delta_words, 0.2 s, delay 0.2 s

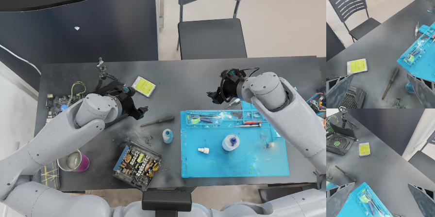R 180 911 385, -46 77 44, 68 -2 74, 82. L -97 937 335, 45 77 46, 72 -1 -69, 83. Camera 1197, -1 95 31, 100 1 0

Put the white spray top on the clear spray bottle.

R right 64 down 19 near 68 ccw 56 tipright 13 L right 56 down 2 near 29 tipnear 5 cw 22 tipleft 8
